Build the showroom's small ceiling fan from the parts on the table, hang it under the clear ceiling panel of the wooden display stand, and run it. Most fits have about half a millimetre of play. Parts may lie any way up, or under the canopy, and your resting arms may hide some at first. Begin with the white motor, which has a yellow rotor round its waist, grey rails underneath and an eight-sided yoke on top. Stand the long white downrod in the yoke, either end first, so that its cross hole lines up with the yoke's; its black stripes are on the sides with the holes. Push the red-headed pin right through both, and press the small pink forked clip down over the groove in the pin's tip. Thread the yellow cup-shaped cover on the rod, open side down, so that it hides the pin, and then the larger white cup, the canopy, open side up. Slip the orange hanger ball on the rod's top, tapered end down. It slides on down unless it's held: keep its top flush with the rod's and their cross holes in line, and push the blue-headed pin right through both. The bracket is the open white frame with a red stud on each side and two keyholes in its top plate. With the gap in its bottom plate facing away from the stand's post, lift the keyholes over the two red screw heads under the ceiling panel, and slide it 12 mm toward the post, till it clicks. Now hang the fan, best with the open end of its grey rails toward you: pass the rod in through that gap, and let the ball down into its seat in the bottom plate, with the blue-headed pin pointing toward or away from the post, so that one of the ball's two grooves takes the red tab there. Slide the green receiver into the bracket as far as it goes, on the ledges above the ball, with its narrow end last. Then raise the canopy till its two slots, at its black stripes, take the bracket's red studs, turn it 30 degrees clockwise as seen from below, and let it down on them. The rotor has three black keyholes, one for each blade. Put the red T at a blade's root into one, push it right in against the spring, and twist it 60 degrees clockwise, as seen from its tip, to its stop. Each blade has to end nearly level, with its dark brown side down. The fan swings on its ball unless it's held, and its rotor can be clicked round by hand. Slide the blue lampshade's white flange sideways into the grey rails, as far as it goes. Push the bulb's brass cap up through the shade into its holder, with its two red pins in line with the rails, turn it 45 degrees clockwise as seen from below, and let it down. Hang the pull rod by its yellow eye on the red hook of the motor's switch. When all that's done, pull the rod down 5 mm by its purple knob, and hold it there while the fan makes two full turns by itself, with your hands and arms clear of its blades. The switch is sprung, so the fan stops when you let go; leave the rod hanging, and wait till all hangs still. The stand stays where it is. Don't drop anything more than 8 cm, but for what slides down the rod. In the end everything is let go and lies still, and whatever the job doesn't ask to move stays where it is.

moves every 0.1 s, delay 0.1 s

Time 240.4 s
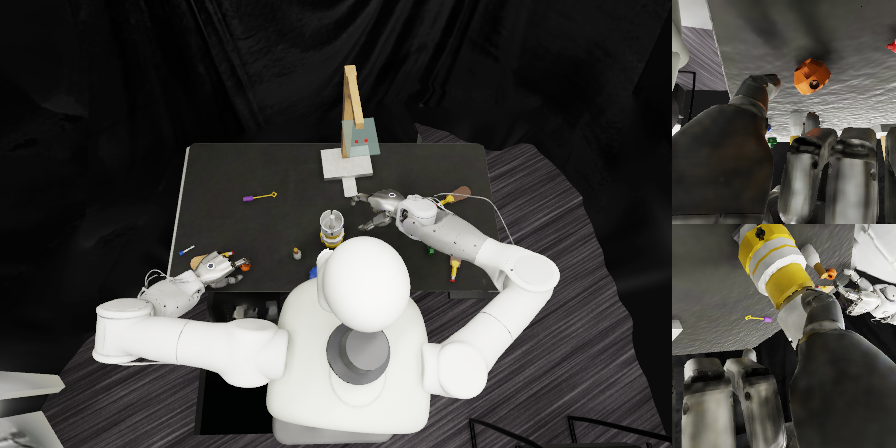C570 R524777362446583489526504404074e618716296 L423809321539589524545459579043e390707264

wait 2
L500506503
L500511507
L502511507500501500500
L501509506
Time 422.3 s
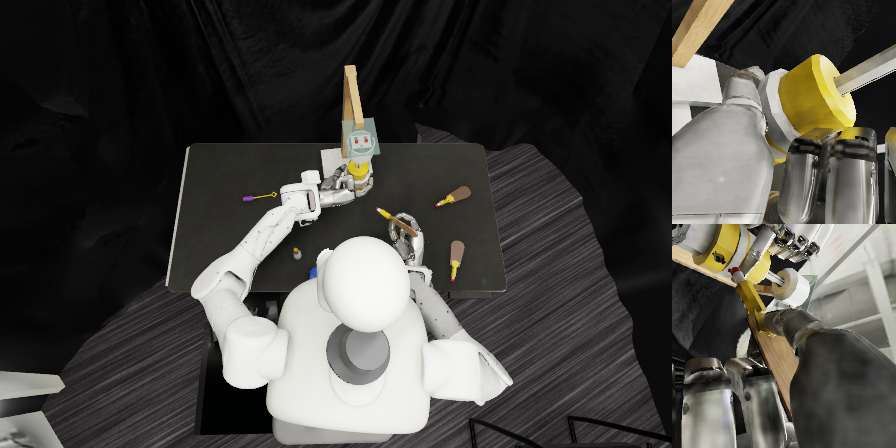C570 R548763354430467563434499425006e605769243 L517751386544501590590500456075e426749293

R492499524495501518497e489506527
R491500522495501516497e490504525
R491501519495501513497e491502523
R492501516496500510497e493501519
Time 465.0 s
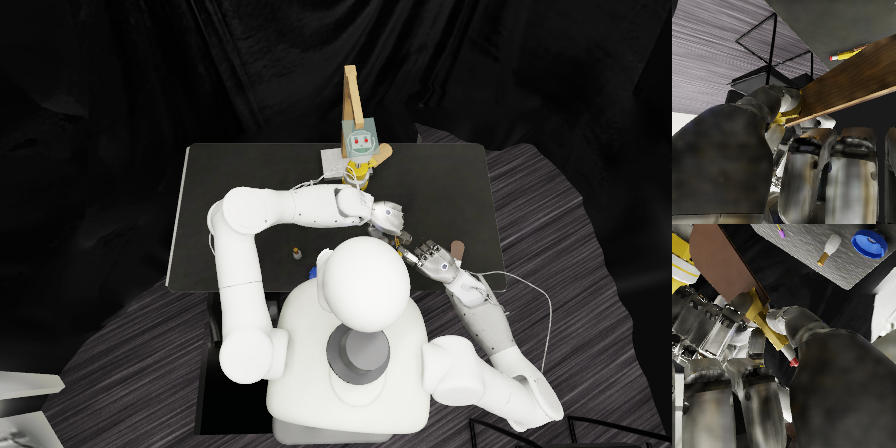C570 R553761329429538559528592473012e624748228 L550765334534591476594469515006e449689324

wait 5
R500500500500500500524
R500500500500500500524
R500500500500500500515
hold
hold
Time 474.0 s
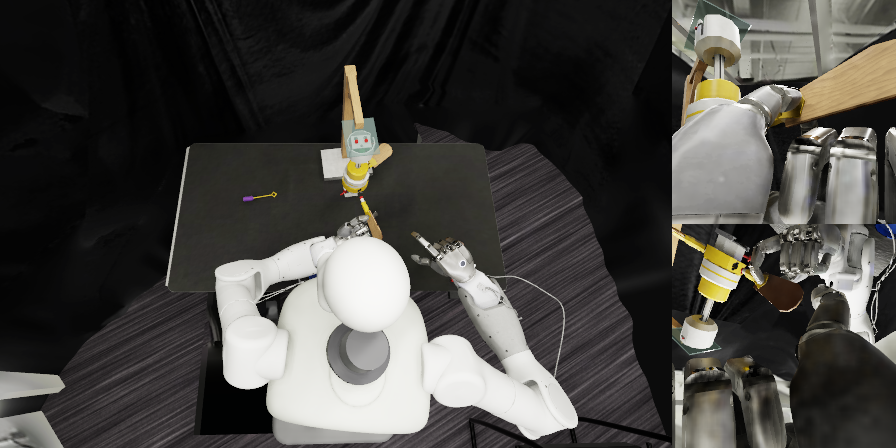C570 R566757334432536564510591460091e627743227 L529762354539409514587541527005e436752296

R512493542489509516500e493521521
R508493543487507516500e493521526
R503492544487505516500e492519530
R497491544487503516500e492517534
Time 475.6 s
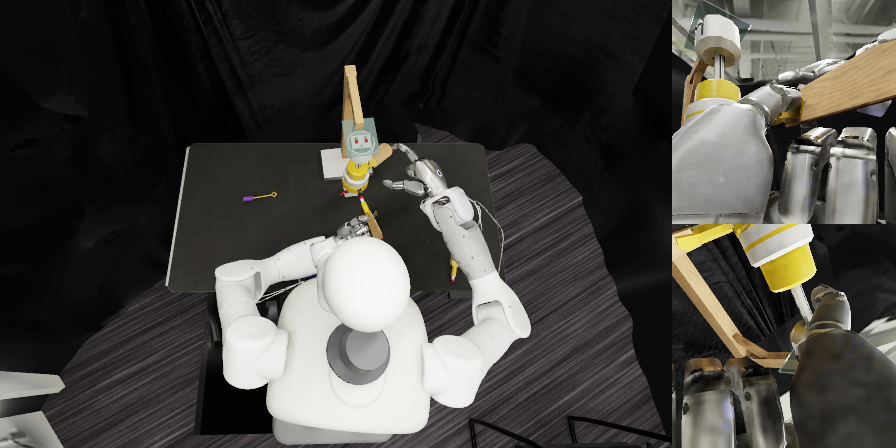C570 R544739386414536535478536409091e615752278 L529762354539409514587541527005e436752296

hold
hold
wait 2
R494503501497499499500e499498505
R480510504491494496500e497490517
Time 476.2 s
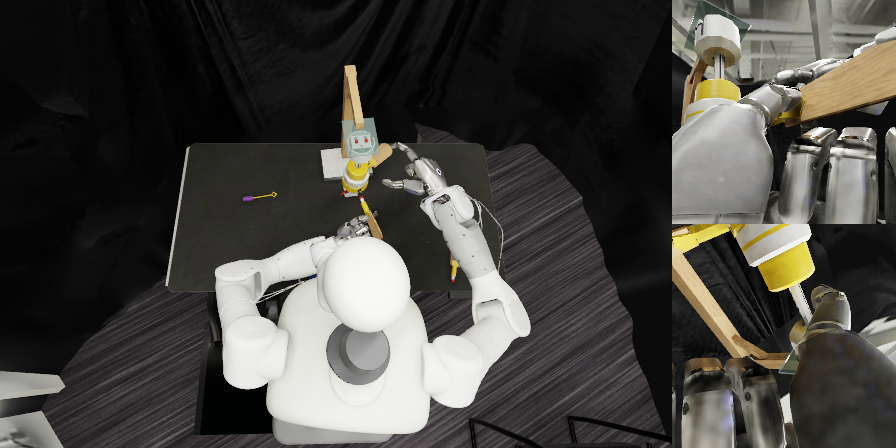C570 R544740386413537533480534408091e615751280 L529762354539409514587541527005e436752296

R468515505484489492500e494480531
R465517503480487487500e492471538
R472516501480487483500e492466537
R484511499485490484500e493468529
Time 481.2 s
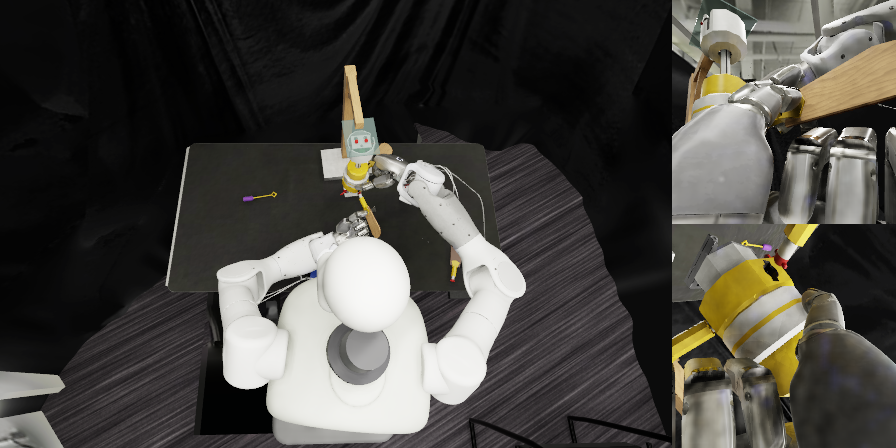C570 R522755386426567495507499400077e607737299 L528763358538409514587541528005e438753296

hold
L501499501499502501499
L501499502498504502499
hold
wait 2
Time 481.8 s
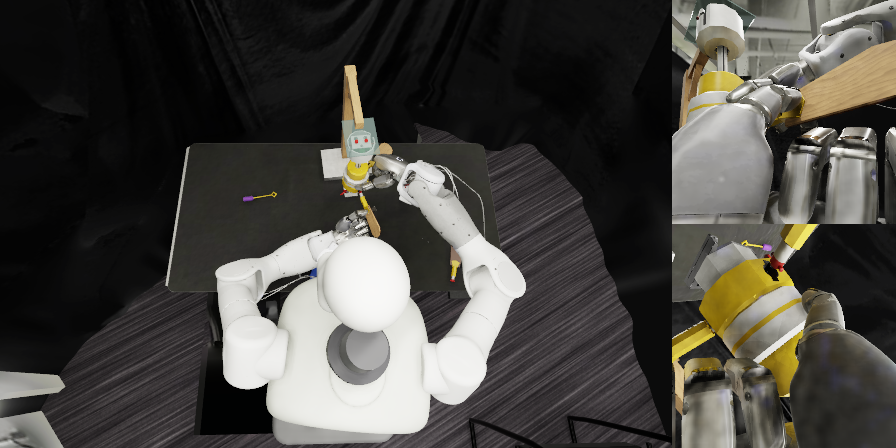C570 R522755386426567495507499400077e607737299 L528762358540409514587542525005e437752297

hold
L500500502
L499500504
L499500503
L500499502
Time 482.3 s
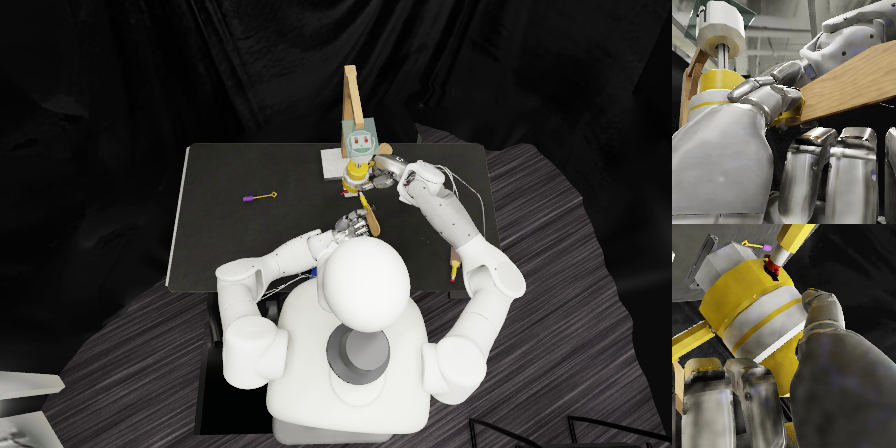C570 R522755386426567495507499400077e607737299 L527762359540410515587543524005e437752297

L500499502
L499500502
L499500503e503505496
L500499503e503506495
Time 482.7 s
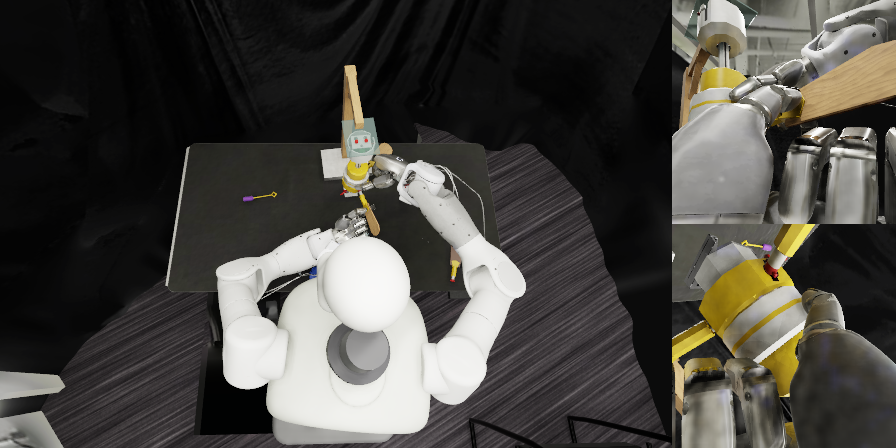C570 R522755386426567495507499400077e607737299 L527762360540410514587543524005e437752297

L500500501
L499500502
L499500503
L499500503
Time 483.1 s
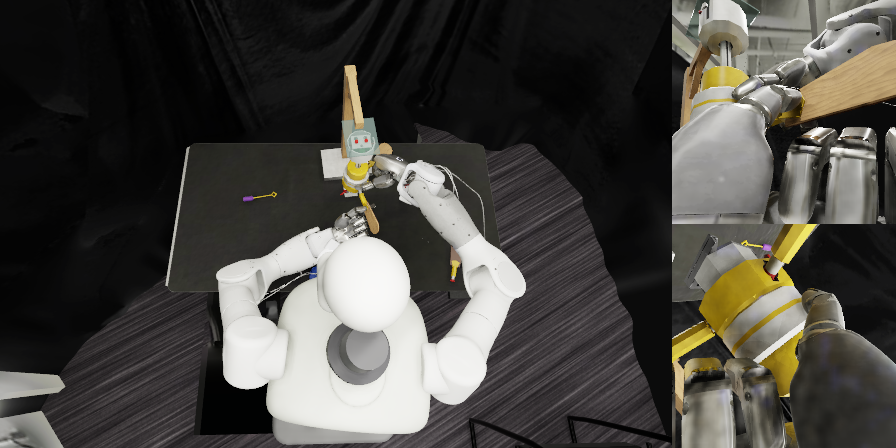C570 R522755386426567495507499400077e607737299 L527762361540410514587543524005e438753296

L499500503
L499500504
L499500504e504504497
L499500503e504505496
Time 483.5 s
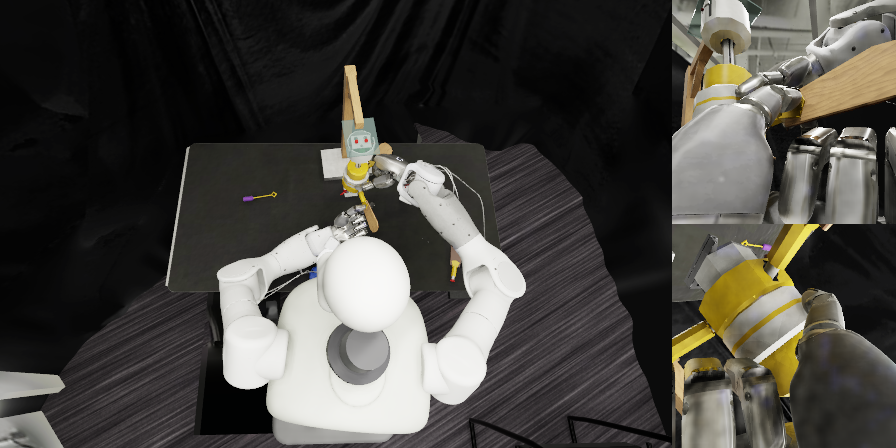C570 R522755386426567495507499400077e607737299 L526762363540410514587543524005e438753297

L499500503
L499500503
L499500503
L499500503
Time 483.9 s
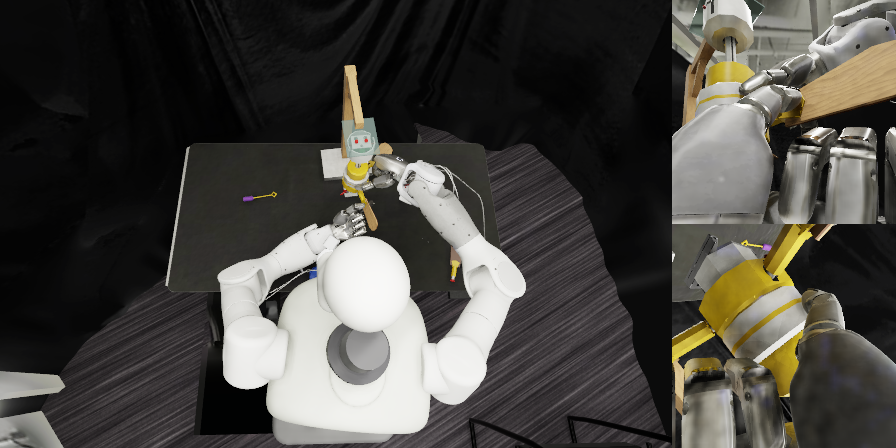C570 R522755386426567495507499400077e607737299 L526762364540410514587543524005e439754296

L499500503
L500500502
hold
hold
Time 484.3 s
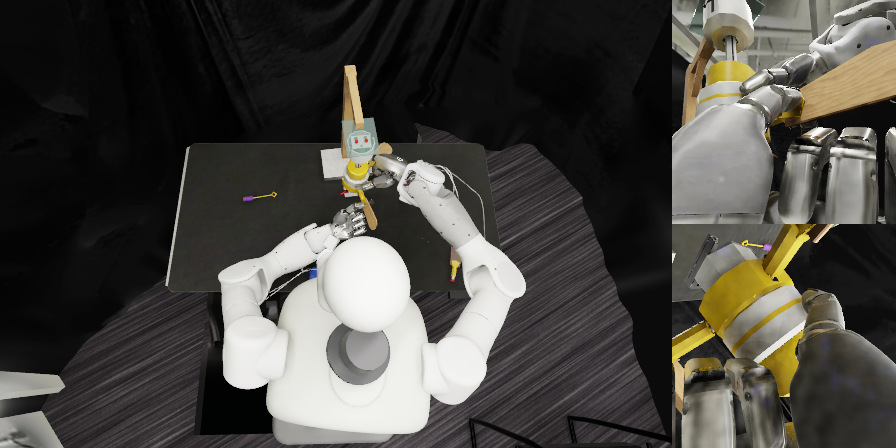C570 R522755386426567495507499400077e607737299 L526762364540410514587543524005e439754296

hold
L500500502498499506499
L501500502495499513499
L499500501494499517499
L498500501494500517499
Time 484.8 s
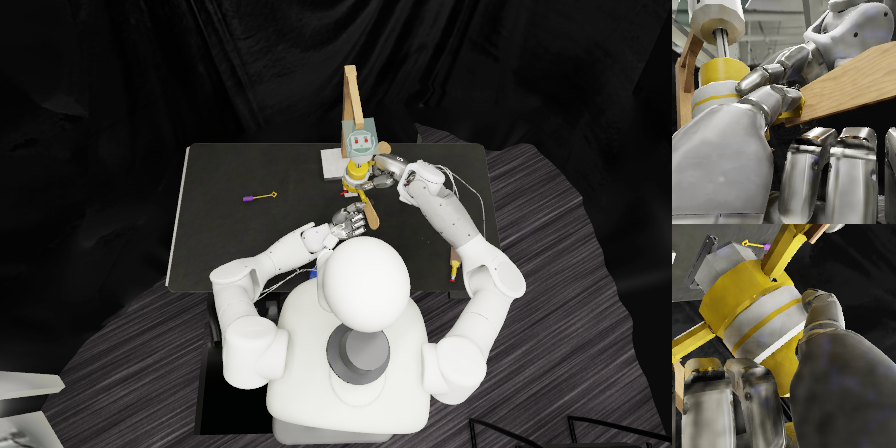C570 R522755386426567495506499400077e607737299 L526762365552416519581555522005e433751296

L498501501495500517499
L499501501495500517499
L499500501494500517499
L499500501494500517499
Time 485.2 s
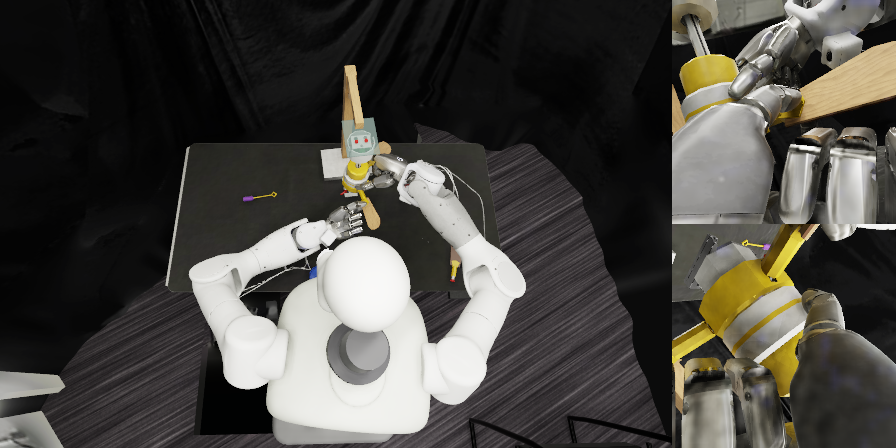C570 R522755386426567495507499400077e607737299 L526762365571435526563576516005e422743296

L499500501495500517499
L499500501495500517499
L499500501494500517499
L499500501494500517499
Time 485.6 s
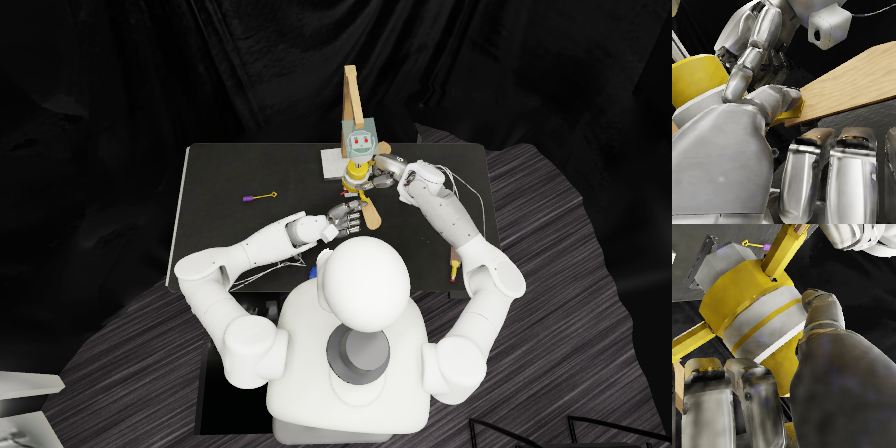C570 R522755386426567495507499400077e607737299 L527762365585459532541591507005e417735298

L499500501495500517499
L499500501495500517499
L499500500495500515499
L500499499495500514499
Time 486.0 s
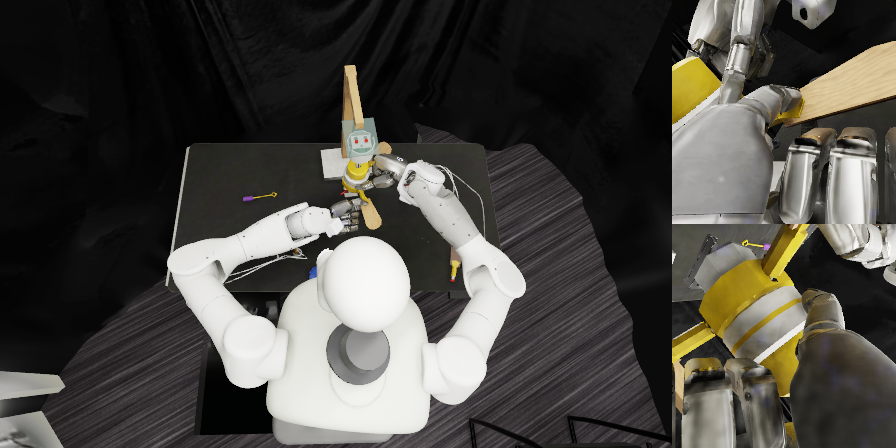C570 R522755386426567495507499400076e607737299 L527762365593485534517599498005e415729301

L500499499497500508499
hold
hold
hold
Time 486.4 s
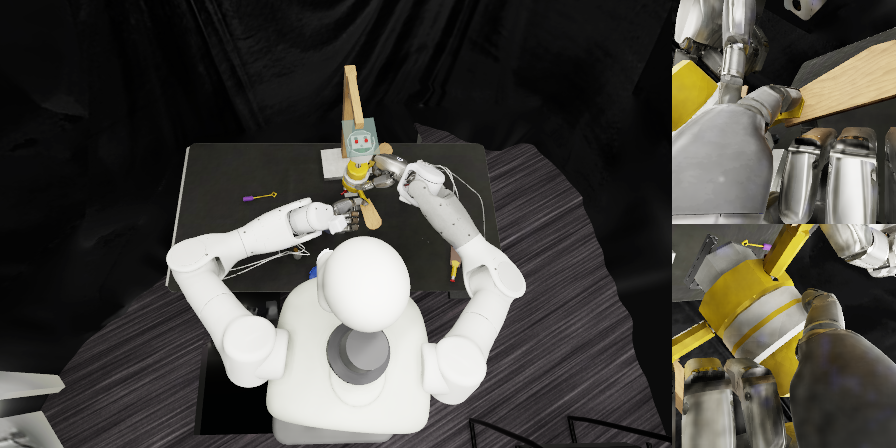C570 R522755386426567495507499400076e607737299 L526762365594495535507600494005e416726304

hold
L500500500501500500531
L500500501501500500531
L500500500500500500517
hold
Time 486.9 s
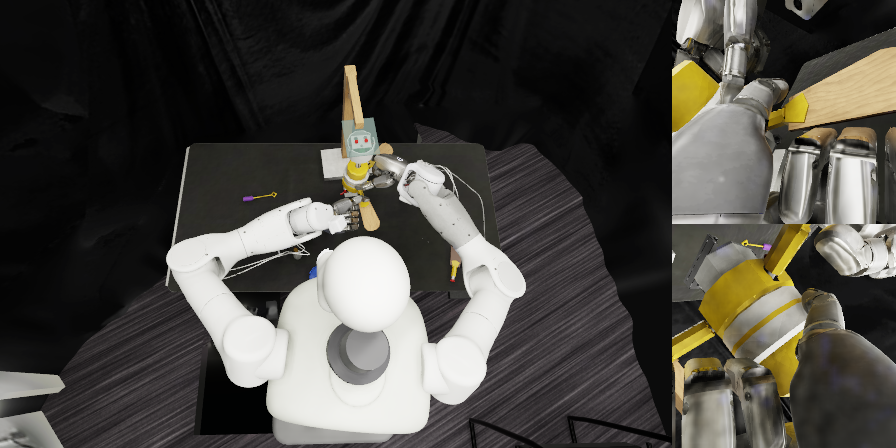C570 R522755386426567495507499400076e607737299 L526762365594495535507600495029e416726304

hold
hold
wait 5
R500500500500500500520
R500500500500500500520
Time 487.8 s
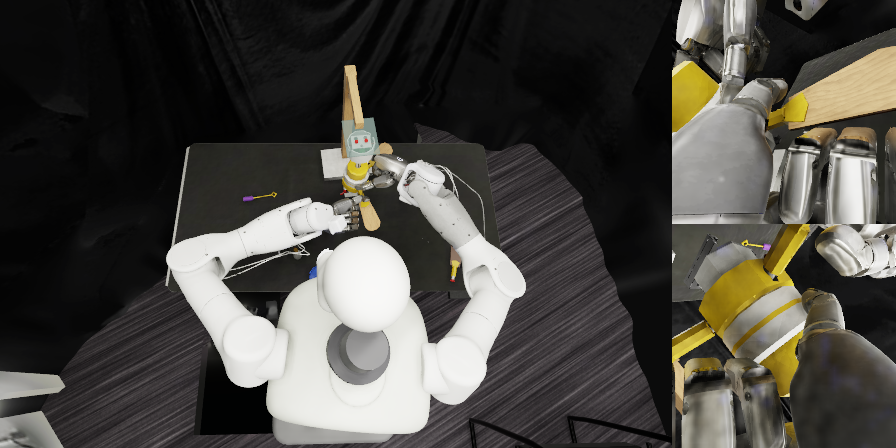C570 R522755386426567495507499400076e607737299 L526762365594495535507600495030e416726304

R500500500500500500517
hold
hold
hold
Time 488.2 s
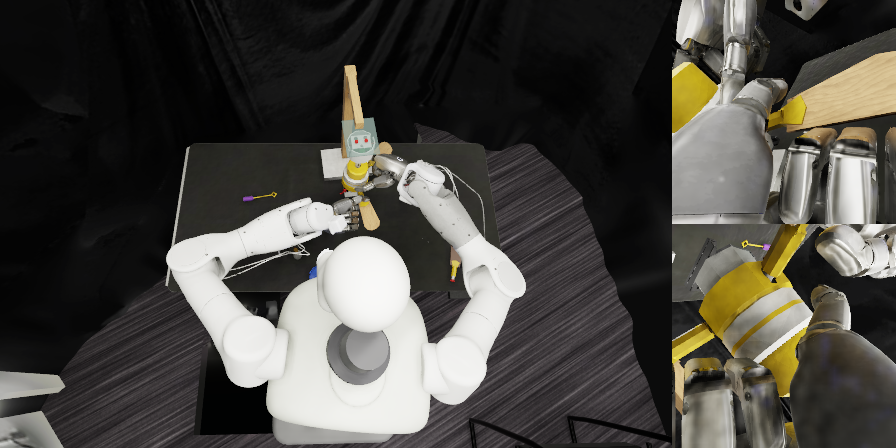C570 R522755386426567495507499400091e607737299 L526762365594495535507600495030e415725303

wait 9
L487501501e491496494
L457501502e473486481
L437500501e462478470
L448500499e471481474
L477501499e488491488
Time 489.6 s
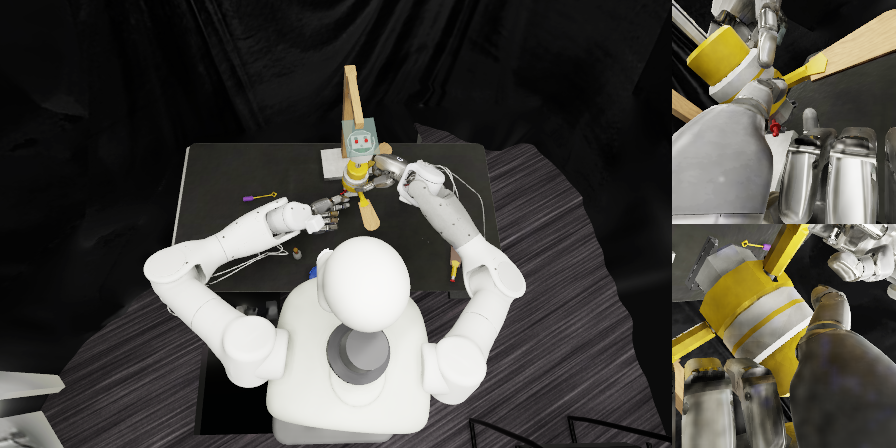C570 R522755386426567495507499400091e607737299 L508762364594495535507600495030e406720296

L497500500
hold
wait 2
L494497498e496495497
L480490492500501500500e487482488
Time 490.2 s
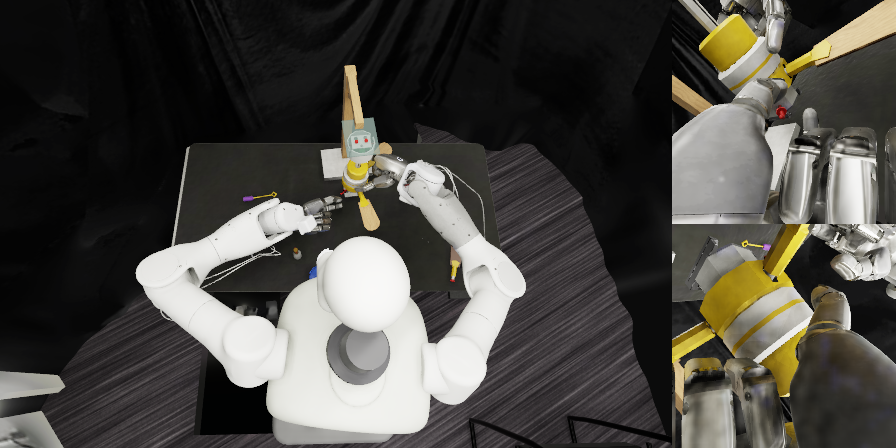C570 R522755386426567495507499400091e607737299 L505762364594495535507600494030e403717292

L466482487e479470477
L460477484e477467469
L464478484e481472468
L477485489e489483477
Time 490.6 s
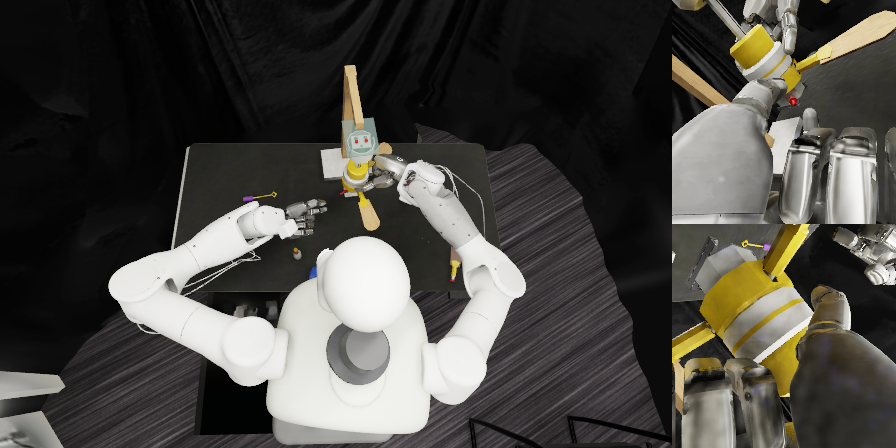C570 R522755386426567495507499400091e607737299 L491754357594495533507600494030e396707283

L491494496e496494491
hold
hold
hold
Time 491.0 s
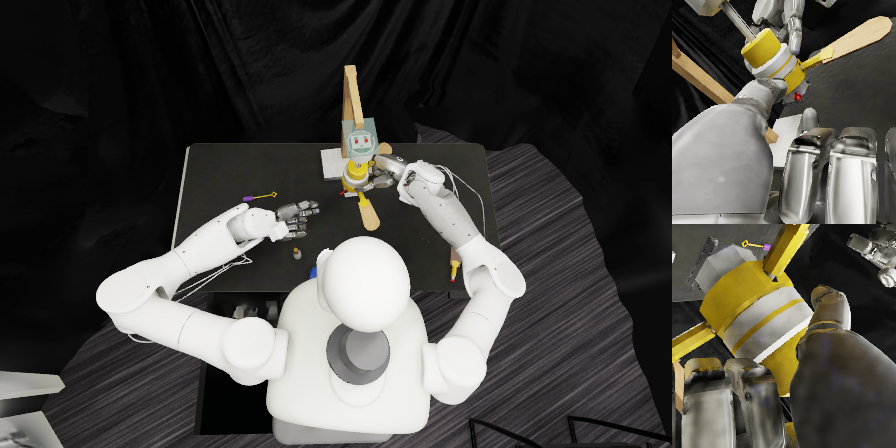C570 R522755386426567495507499400091e607737299 L488752355594495534507600494030e394703278

hold
R502495500
R505489500
R507487501
R507488501
R506488500
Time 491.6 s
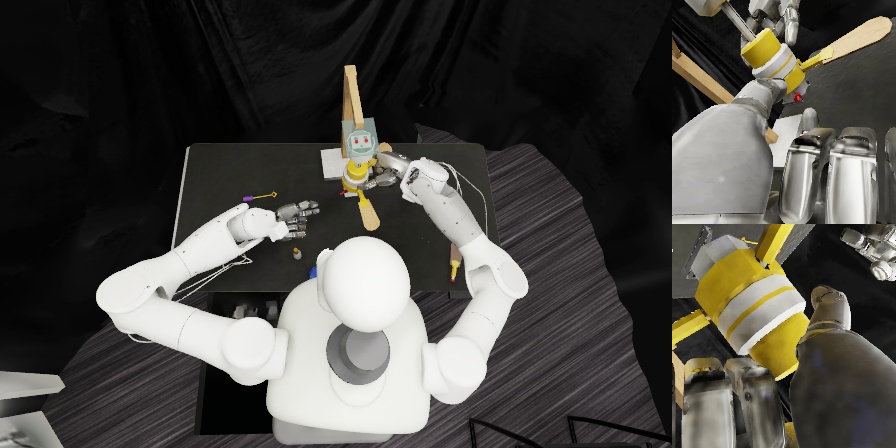C570 R524751386426567494507499400091e608735299 L488752355594495534507600494030e394703278

R506488500
R505491500
R505491500
R506489500
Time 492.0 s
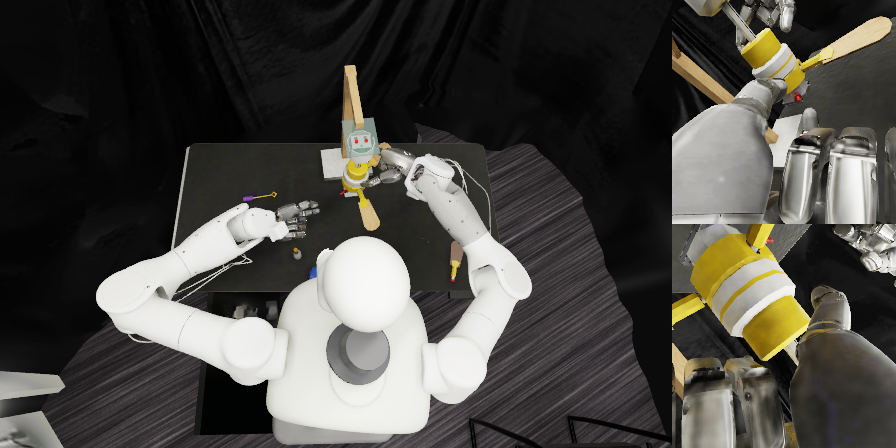C570 R526747386426567494507499400091e610733299 L488752355594495534507600494030e394703278

R507488501
R507488501
R506487500
R506487500
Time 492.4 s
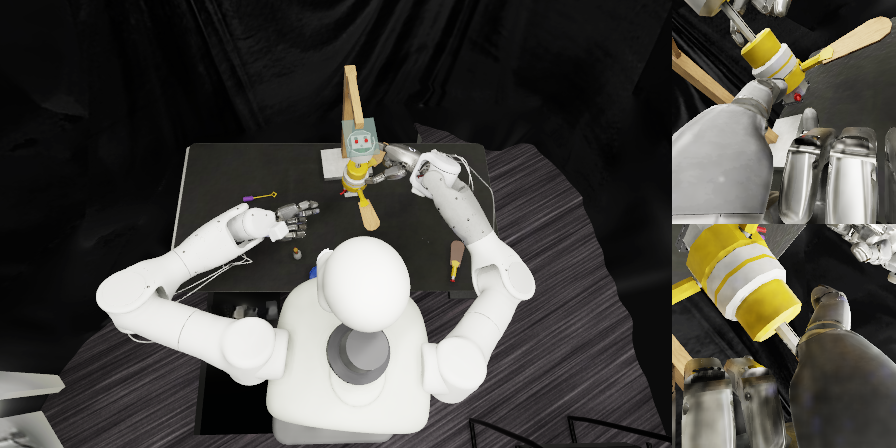C570 R529741386426567494507499400091e611732299 L488752355594495534507600494030e394703278

R505491500
R505491500
R506489500
R507488501
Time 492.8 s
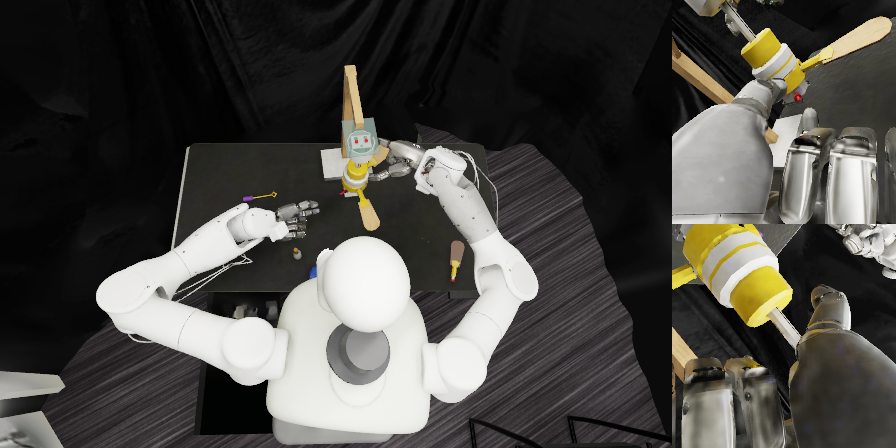C570 R531737386426567494507499400091e612730299 L488752355594495534507600494030e394703278

R507488501
R506488500
R506488500
R505491500
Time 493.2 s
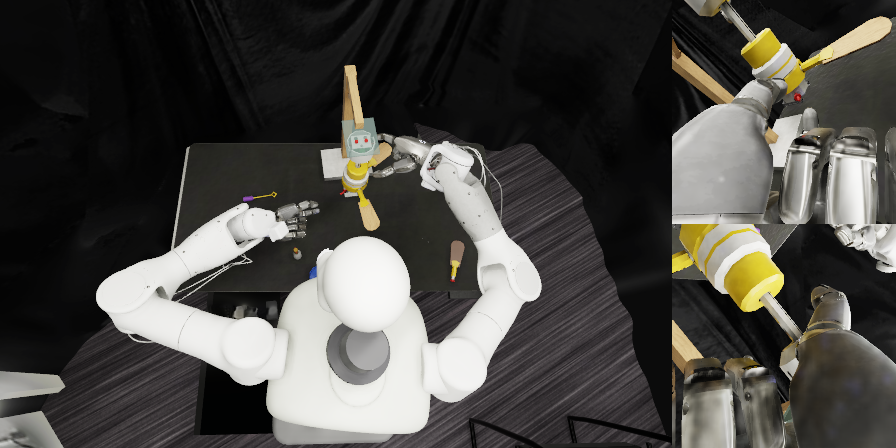C570 R533731387426567494507499400091e612728299 L488752355594495534507600494030e394703278

R505491501500500499460
R506488501500500499460
R506487500500501500460
R505491500500500500460
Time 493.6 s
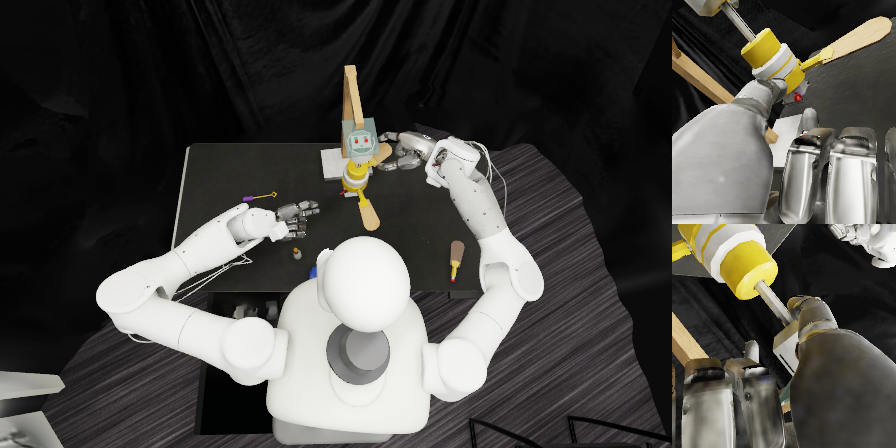C570 R536727387427568494507499400043e613726299 L488752355594495534507600494030e394703278

R502497500500500500467
R500499500500500500488
hold
hold
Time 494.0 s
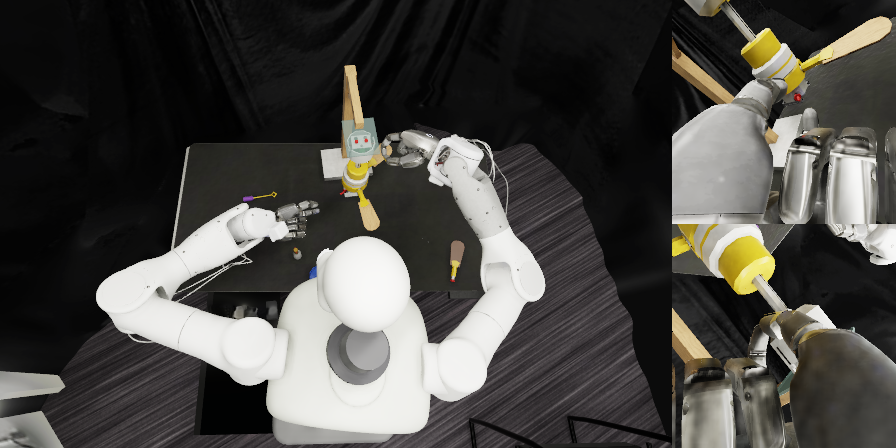C570 R537725387427568494507499400000e614725299 L488752355594495534507600494030e394703278

hold
R499505495501499498500e503500497
R497517482504495492500e510498491
R495531467506490487500e517495484
R494541454506487485500e520494479
R496543449504486485500e520495477
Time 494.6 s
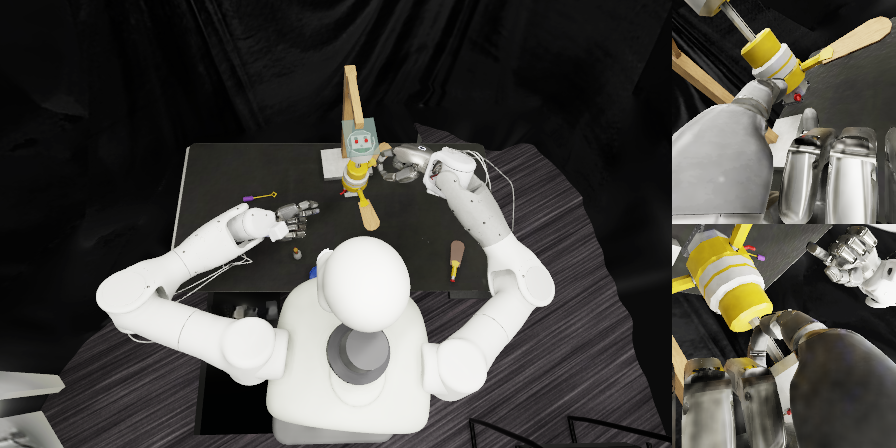C570 R535735376438578491519504402000e618723294 L488752355594495534507600494030e394703278

R498537453502488488500e516495480
R500524469501492494500e511497486
R501508489501497498500e504499494
hold
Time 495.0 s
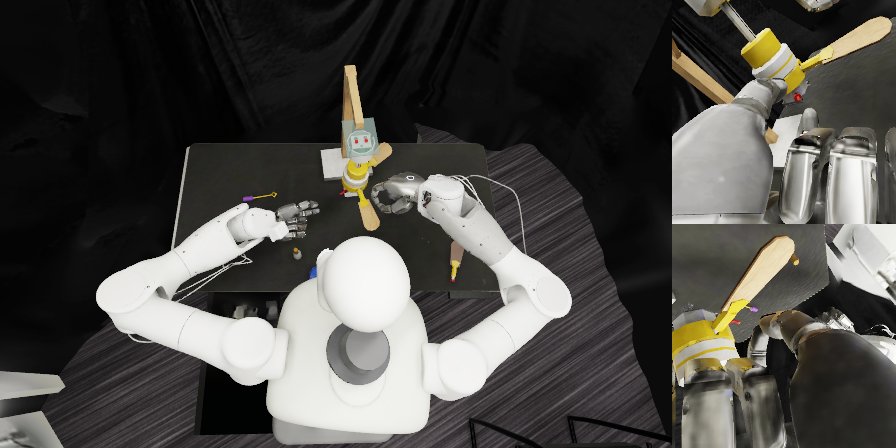C570 R534748359452586486534504406000e624722288 L488752355594495534507600494030e394703278

hold
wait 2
R496502501e498499503
R484508503503499496500e493495511
R470514504506497492500e486489522
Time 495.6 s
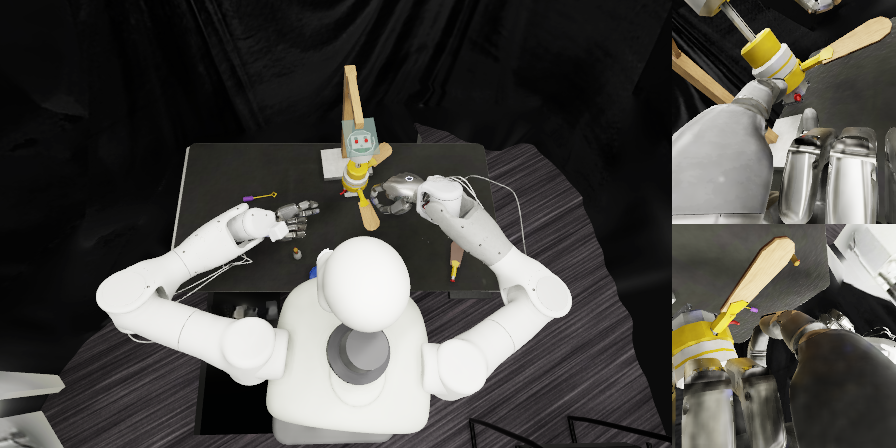C570 R532749359453587487534504406000e623721289 L488752355594495534507600494030e394703278

R462519504509495489500e480483528
R461522504511494486500e476478531
R466523504513494485500e473473529
R473522504514495485500e473470525
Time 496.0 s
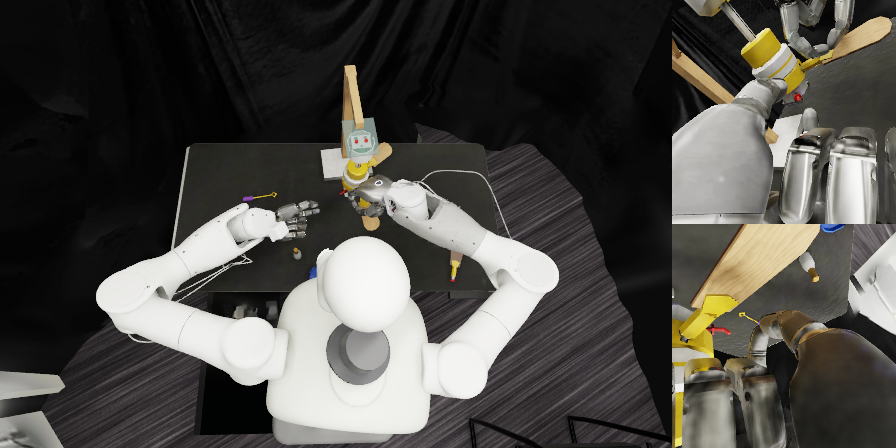C570 R517758361471596498542511410000e614713300 L488752355594495534507600494030e394703278

R483519505513496486500e474472520
R490514505511496488500e479477514
R496507503507497493500e487486508
R499502501502499498500e496494502
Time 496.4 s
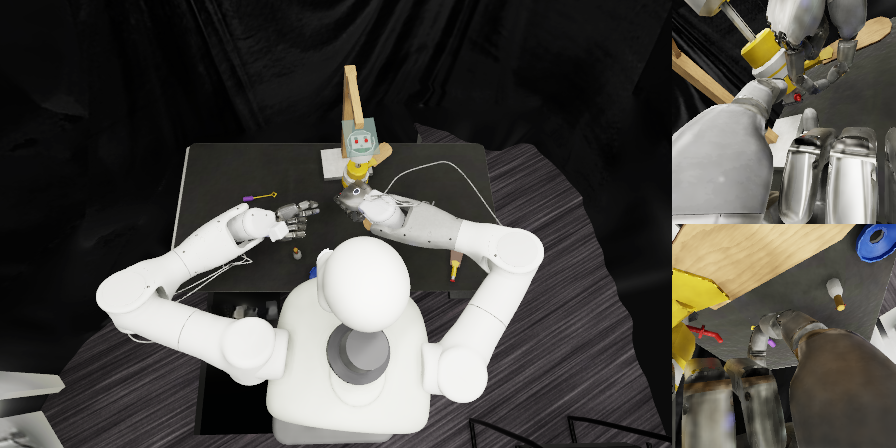C570 R510766363488598515550519416000e605703308 L488752355594495534507600494030e394703278

hold
hold
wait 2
R505500498
R511501496
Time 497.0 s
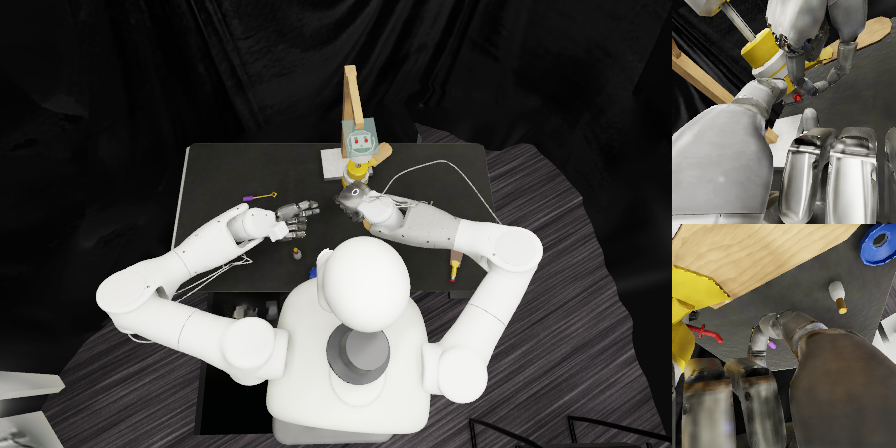C570 R510766363489598516551519416000e604701308 L488752355594495534507600494030e394703278

R509501498
R509500499
R512500498
R510501499
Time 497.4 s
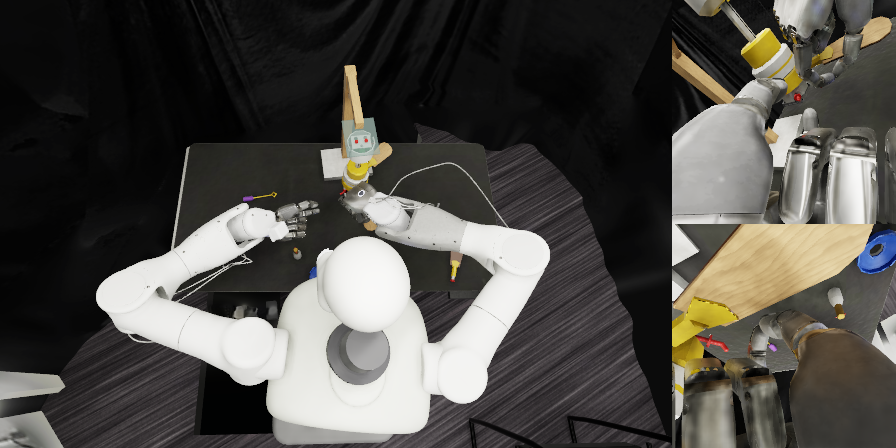C570 R515766362489598516551519416000e608701305 L488752355594495534507600494030e394703278

R510501499
R512500499
R509500499
R510500500
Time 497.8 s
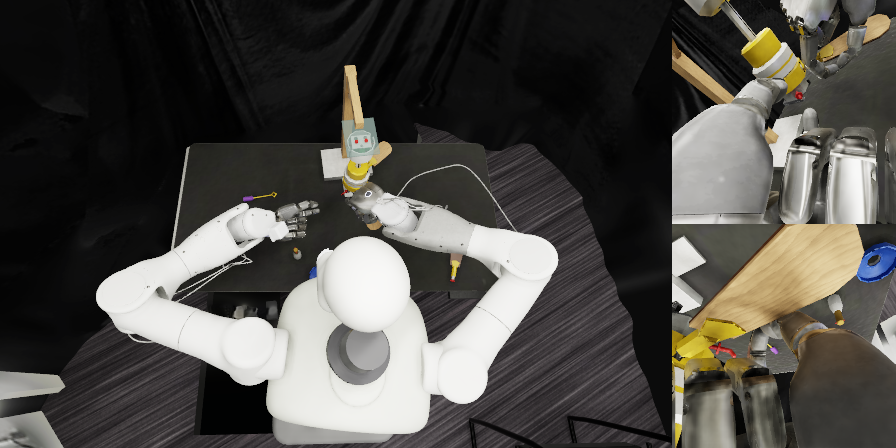C570 R519766362489598516551519416000e611701303 L488752355594495534507600494030e394703278

R513501502
R509501502
R509500502
R512500502
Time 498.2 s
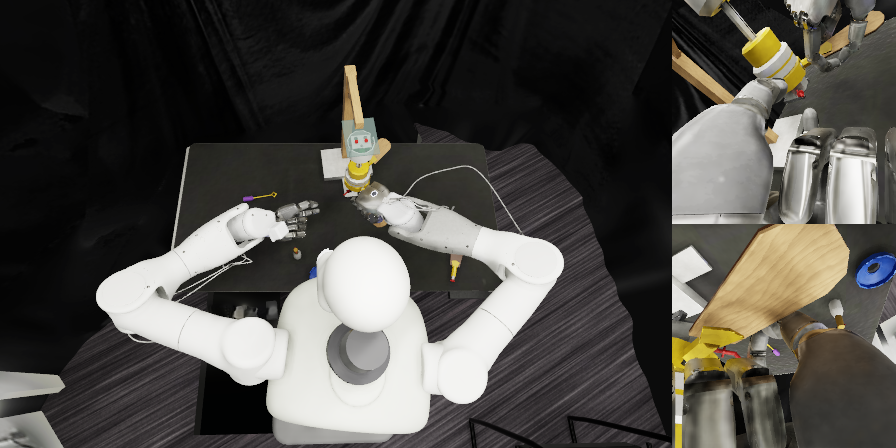C570 R524767362489598516551519416000e614701301 L488752355594495534507600494030e394703278

R510500502
R509501503
R511501505
R509500504
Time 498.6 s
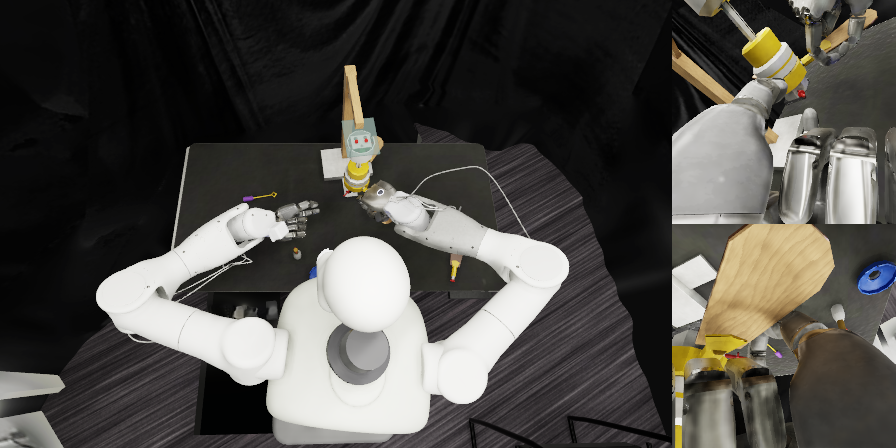C570 R528767364489598516551519416000e616701299 L488752355594495534507600494030e394703278

R509500504
R511501506
R508500505
R508500505
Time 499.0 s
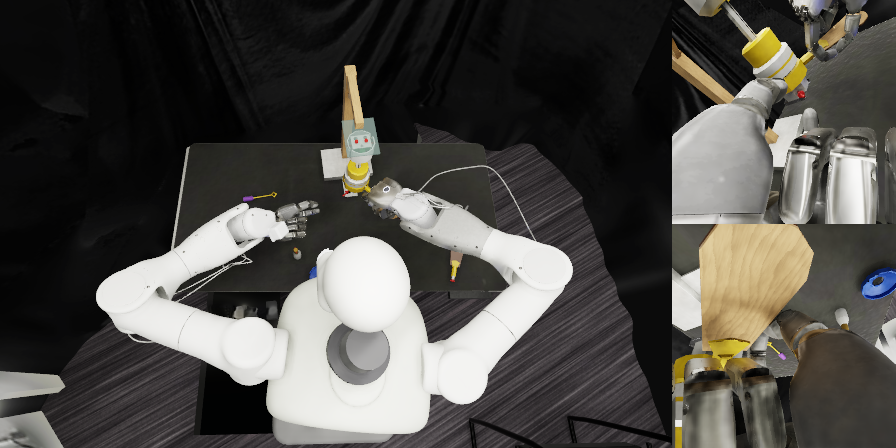C570 R532767366489598516551519416000e617701297 L488752355594495534507600494030e394703278

R510501507
R507501505
R507500506
R509500509
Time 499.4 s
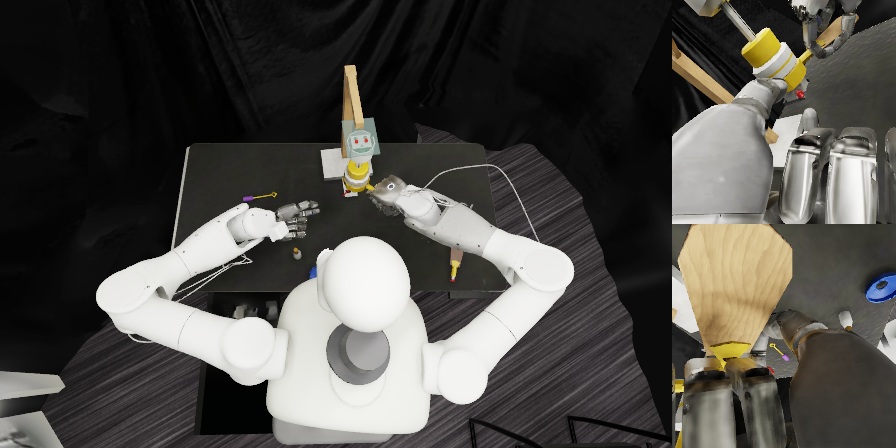C570 R536767369489598516551519416000e618701297 L488752355594495534507600494030e394703278

R506500507
R506501507
R508501509
R506500506
